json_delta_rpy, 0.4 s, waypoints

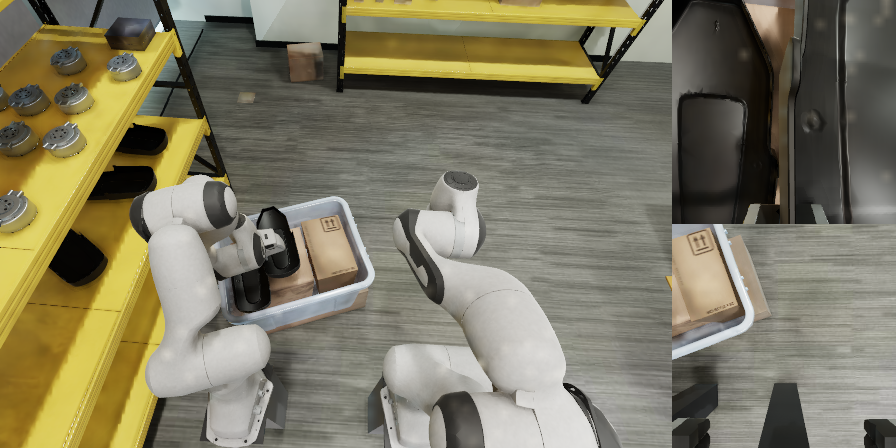R 324 -258 713, -1 -1 -100, 0 -100 1, 78. L 455 274 339, 6 -14 -99, 35 -93 15, 5. Camera -164 -13 1559, 55 1 -84, 5 -100 2

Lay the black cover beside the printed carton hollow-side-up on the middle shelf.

{"left": {"position": {"x": -24.7, "y": 109.9, "z": 71.7}, "rotation": {"roll": -4.4, "pitch": 3.7, "yaw": -10.4}, "grip": 0.00}}
